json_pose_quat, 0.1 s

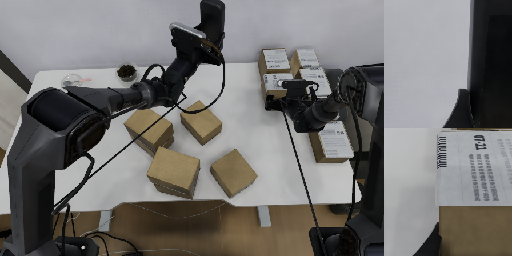R 487 -307 81, 81 -1 -59, -1 -100 0, 87. L 524 -50 336, 83 -56 6, -56 -83 0, 62. Camera -1 3 770, 48 1 -88, -3 -100 -3
{"right": {"position": [0.487, -0.307, 0.081], "rotation": [0.003, 0.892, -0.004, 0.452], "gripper": 0.087}, "left": {"position": [0.524, -0.050, 0.336], "rotation": [0.216, 0.657, -0.200, 0.694], "gripper": 0.062}}

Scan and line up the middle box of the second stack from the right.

{"right": {"position": [0.500, -0.323, 0.070], "rotation": [0.005, 0.892, -0.001, 0.452], "gripper": 0.065}, "left": {"position": [0.524, -0.044, 0.343], "rotation": [0.211, 0.652, -0.198, 0.700], "gripper": 0.045}}
